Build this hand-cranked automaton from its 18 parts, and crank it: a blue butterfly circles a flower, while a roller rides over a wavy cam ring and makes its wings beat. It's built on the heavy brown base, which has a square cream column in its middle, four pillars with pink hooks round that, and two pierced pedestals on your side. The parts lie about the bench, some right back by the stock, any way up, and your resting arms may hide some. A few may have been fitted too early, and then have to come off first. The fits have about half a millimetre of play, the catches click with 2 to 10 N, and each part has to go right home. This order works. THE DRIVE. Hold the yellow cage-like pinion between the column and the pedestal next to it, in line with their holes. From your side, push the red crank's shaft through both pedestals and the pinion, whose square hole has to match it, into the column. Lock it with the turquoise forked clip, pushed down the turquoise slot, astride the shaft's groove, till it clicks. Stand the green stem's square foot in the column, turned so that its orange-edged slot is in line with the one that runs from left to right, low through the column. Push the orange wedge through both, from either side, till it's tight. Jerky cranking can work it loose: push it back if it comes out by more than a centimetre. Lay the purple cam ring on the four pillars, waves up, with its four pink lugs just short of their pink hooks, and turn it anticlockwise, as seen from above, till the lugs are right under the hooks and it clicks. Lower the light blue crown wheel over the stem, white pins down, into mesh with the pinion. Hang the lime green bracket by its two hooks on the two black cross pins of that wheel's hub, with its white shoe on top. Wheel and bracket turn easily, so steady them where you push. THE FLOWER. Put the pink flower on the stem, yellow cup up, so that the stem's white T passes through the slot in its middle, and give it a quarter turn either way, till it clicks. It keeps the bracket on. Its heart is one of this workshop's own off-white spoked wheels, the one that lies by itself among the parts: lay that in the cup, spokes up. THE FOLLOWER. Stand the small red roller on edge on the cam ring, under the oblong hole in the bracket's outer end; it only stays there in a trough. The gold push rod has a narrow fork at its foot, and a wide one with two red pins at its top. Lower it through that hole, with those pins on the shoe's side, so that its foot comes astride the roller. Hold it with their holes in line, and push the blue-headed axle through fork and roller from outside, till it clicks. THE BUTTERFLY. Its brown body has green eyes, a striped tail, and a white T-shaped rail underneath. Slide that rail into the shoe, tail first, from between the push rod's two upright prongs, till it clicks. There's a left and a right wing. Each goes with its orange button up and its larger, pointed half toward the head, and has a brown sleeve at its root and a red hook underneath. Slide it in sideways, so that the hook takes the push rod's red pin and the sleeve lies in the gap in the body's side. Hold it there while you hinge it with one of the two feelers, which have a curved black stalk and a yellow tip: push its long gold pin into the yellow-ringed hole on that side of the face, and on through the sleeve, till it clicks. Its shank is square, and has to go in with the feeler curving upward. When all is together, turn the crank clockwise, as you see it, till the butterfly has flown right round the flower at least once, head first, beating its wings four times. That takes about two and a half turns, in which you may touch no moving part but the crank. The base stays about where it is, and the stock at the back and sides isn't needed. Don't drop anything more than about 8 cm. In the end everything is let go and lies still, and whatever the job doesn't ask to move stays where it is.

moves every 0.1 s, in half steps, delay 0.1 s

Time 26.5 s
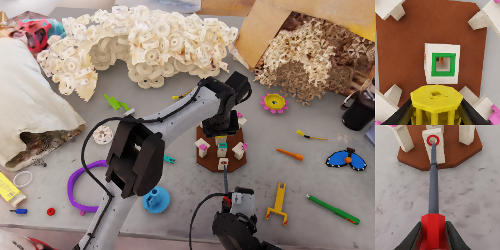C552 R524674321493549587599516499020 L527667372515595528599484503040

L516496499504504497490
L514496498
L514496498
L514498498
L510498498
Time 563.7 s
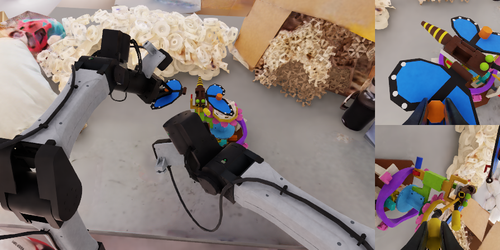C552 R503633345497560580473423558012 L488626382569560541560486421016

R492498512
R491496510
R491496510
R493496507
R497500505
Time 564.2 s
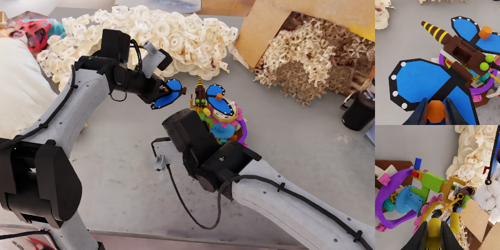C552 R502632346497560580473423558012 L488626382569560541560486421016

hold
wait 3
R498500502
hold
R499500504
hold
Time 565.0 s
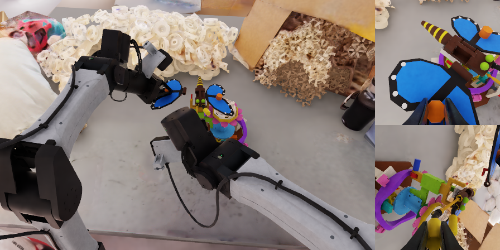C552 R502632347497561580473423558012 L488627382569560541560486421016

R501498506
R501498506
R499498508
R499500506
R497500509
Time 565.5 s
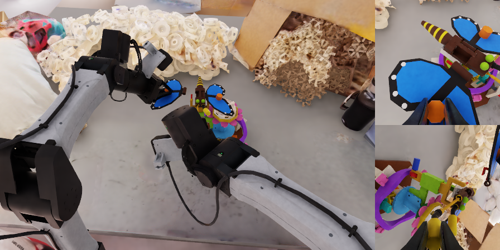C552 R502632348498561579473423558012 L488627382569560541560486421016

R498498511
R498498514
R498500514
R498500514
R498500512
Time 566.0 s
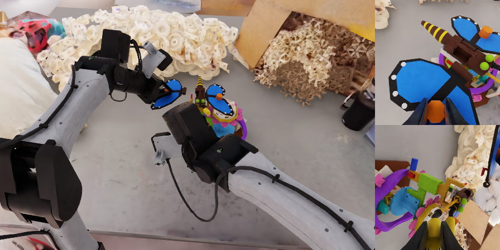C552 R502632350497561579473423558012 L488627382569560541560486421016

R500500510
R499500506
hold
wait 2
L505504503
L509508507
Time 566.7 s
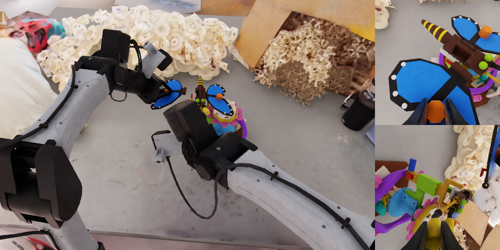C552 R502632351497561579473423558012 L488627382569560541560486421016

L512510510500498502490
L516512511
L516508513
L517506515502498502490
L515506518
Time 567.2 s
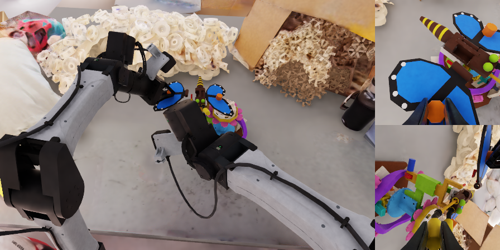C552 R502632351497561580473423558012 L490630383567562541561485422016

L515504518
L513498516504496501490
L511494514506496499490
L510492511506496499490
L510494509506498499490
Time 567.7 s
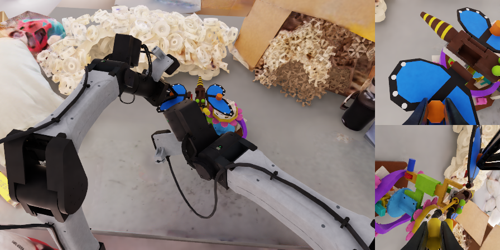C552 R502632351497561580473423558012 L492632384566563541562486423016

L507496507
L507496505
L507496505504498499490
L507498505
L509498505
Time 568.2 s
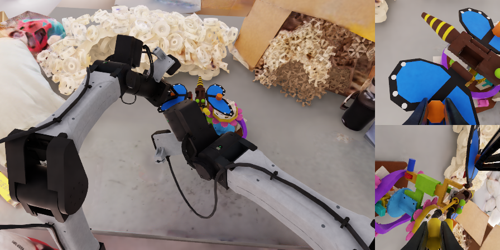C552 R502632351497561580473423558012 L492634385565563541562486423016

L509496505
L511496504
L513498504
L512498502
L510498500
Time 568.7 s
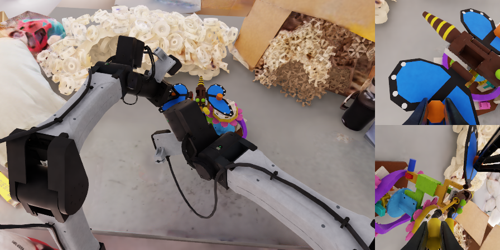C552 R502632351497561580473423558012 L493634385565563543563487423016

L510498498
L510500498
L510498498
L510500496
L508500497
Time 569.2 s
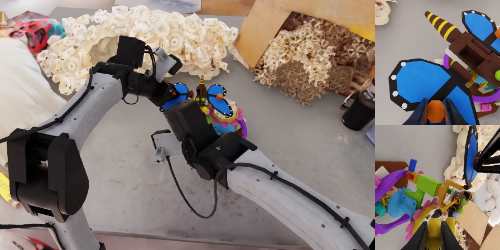C552 R502632351497561580473423558012 L493634386565562544563488424016

L505500495
L505500493
L505500493
L505500493
L505500493
L503500493
L503500493
L503500493
L503500495
L501500496498500500490
L500496498
L498494498
L496492501
L496492501
L496492501
L496492503
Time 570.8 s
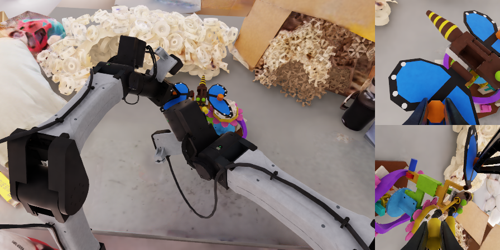C552 R502632351497560580473423558012 L494633386565562544564487424016

L496492503
L497492505
L497492507
L494492513
L490492516506496499490
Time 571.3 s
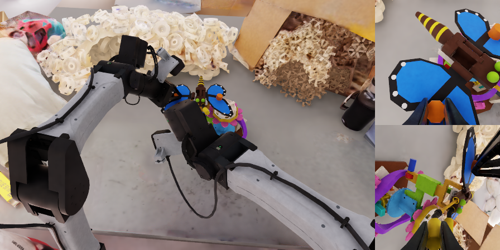C552 R502632351497560580473423558012 L495633384565564541562485423016

L490494516506496499490
L494494511506496499490
L496494511506496499490
L495496509
L495498505
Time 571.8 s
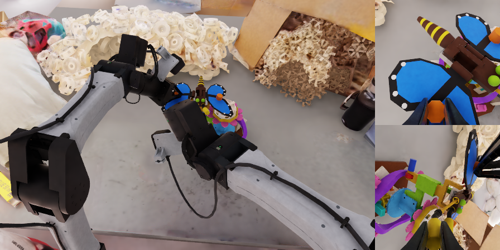C552 R502632351497560580473423558012 L495632385566562543562487423016

L494502503
L494504499
L494504499
L495502497
L498498498
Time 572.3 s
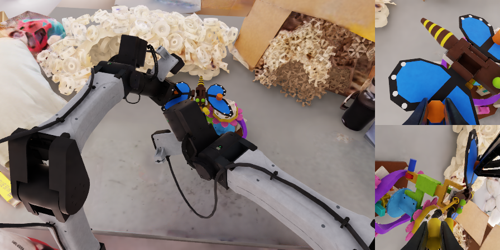C552 R502632351497560580473423558012 L494633386565562544563487424016

L498498498
L500494498
L500494498
L500494498
L500494498
L500494498
L500494498
L505494495500502500508
L509494494
L511496494
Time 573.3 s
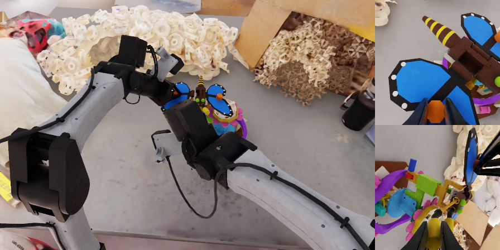C552 R502632351497561580473423558012 L494633386565562544564487424016

L511496494
L509496494
L510496496
L512496496
L513496494
L513496494
L513496494
L512496496
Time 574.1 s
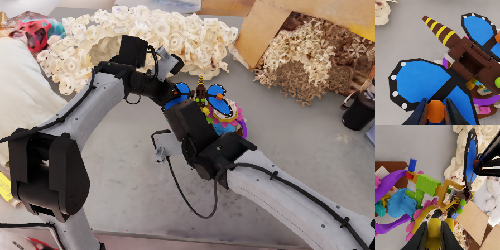C552 R502632351497561580473423558012 L494633386564563544564487425016

L510496496
L508496497
L506496499
L502496500
L502496500
